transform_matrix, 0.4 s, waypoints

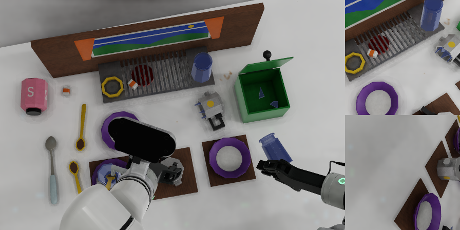R 287 -154 87, 47 57 -68, 43 52 74, 13. L 329 56 120, 37 -20 -91, -49 -87 -1, 62. Camera 174 51 929, 29 -5 -96, -16 -99 0
right matrix: -0.774 0.428 0.466 0.287 0.633 0.522 0.571 -0.154 0.001 0.738 -0.675 0.087; gripper: 0.013
left matrix: 0.788 -0.490 0.372 0.329 -0.447 -0.872 -0.201 0.056 0.423 -0.008 -0.906 0.120; gripper: 0.062

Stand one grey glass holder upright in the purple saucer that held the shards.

right matrix: -0.777 0.423 0.466 0.287 0.629 0.533 0.565 -0.154 -0.009 0.733 -0.681 0.087
left matrix: 0.783 -0.429 0.450 0.309 -0.372 -0.903 -0.215 0.039 0.498 0.001 -0.867 0.079
